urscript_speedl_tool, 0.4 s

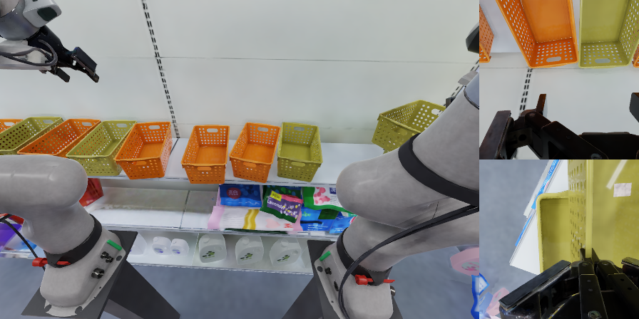R 693 365 556, -9 99 12, -47 -15 87, 4. L -469 227 600, 3 87 49, -100 1 5, 88. Camera 622, 0 68 74, 100 0 0

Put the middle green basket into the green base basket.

speedl(in_tool([-0.001, -0.001, -0.001, -0.01, 0.00, 0.00]), a=5) # right
rq_move(255) # right
speedl(in_tool([0.000, 0.000, 0.000, 0.00, 0.00, 0.00]), a=5) # left
rq_move(0) # left
